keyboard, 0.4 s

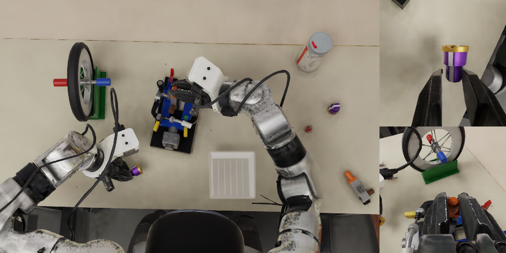R -28 775 271, -85 44 28, 35 9 93, 12. L -131 892 124, 45 88 -12, 41 -33 -85, 16. Camera 938, 0 97 25, 100 0 0

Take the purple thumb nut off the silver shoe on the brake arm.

R> x12 L> d1 f10 s2 x16
